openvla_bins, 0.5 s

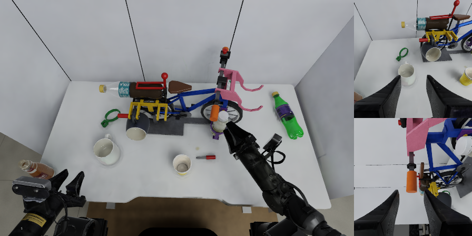R 159 34 609, -48 -76 43, 1 49 87, 39. L -288 159 555, 14 -51 85, 99 11 -9, 40. Camera 850, -1 -49 -87

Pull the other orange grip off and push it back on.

120 129 127 128 125 122 101 128 128 128 128 128 128 101
